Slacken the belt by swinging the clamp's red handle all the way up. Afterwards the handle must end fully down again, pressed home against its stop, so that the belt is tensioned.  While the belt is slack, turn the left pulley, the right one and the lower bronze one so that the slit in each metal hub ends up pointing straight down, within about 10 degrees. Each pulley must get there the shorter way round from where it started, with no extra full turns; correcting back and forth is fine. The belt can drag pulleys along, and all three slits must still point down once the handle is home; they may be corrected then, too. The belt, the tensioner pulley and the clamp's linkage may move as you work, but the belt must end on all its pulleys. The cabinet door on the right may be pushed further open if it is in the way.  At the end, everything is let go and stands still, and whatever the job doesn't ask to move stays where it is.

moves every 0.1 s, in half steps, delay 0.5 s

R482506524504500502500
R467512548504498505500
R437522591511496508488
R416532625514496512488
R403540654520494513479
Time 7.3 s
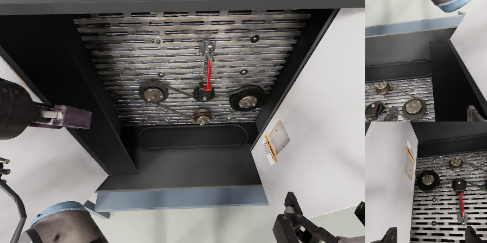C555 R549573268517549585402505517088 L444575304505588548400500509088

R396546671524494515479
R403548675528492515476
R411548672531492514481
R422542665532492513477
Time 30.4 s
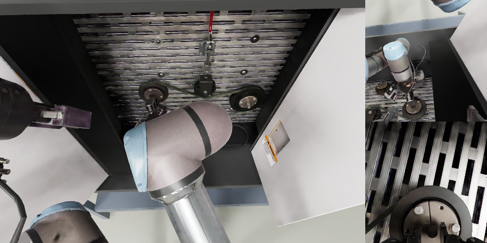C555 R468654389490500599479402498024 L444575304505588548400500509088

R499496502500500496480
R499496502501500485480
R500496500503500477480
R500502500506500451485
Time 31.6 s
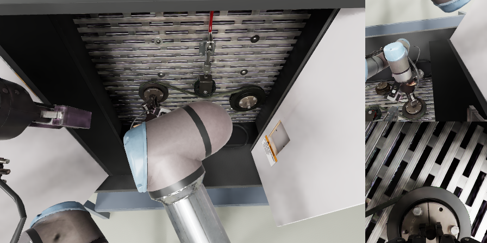C555 R468654389490500599450414495015 L444575304505588548400500509088

R500502500510500410490
R500502500506500439490
R502502501504500463490
R502502501502500480490
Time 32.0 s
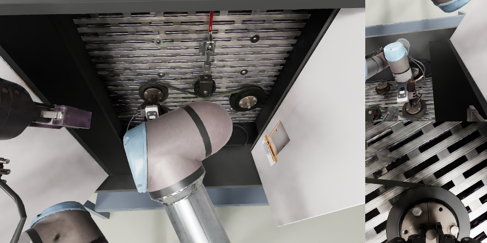C555 R468654389490500599411454491015 L444575304505588548400500509088

R502502501500500491490
R500502500
hold
hold
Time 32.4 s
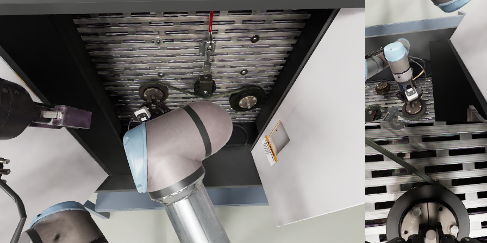C555 R468654389489500599401493489015 L444575304505588548400500509088

hold
R500502500500500500514
R500502500501500503509
R500502500500500504509
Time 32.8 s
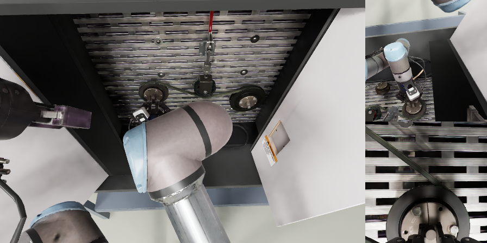C555 R468654389489500599401499489015 L444575304505588548400500509088

R500502500500500504509
R502502476500500504508
R502502454
R524470440
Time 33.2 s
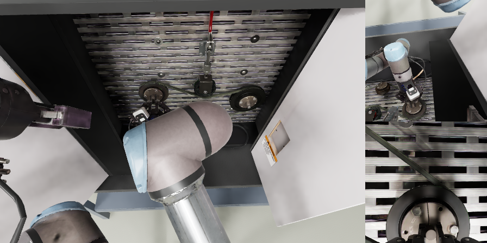C555 R468654389489500599401499489015 L444575304505588548400500509088

R544436435502502501500
R573394458
R593362480503504499500
R608342502
